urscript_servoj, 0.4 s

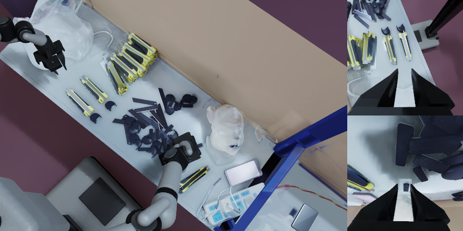R joints -67 25 -96 -62 -42 -9 -38, 522 -186 15, 34 -16 -93, 39 92 -1, 29. L joints -33 81 -40 -90 15 -28 -77, 371 351 130, -13 -48 -87, -97 26 0, 30. Camera 318 -282 1368, 17 17 -97, 71 -71 0
servoj([-1.1701, 0.4345, -1.6756, -1.0898, -0.7368, -0.1542, -0.6695]) # right
rq_move(173) # right
servoj([-0.5733, 1.4106, -0.7038, -1.5703, 0.2564, -0.4940, -1.3364]) # left
rq_move(169) # left

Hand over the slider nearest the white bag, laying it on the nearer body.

servoj([-1.1590, 0.4272, -1.6702, -1.0798, -0.7406, -0.1485, -0.6610]) # right
rq_move(181) # right
rq_move(173) # left
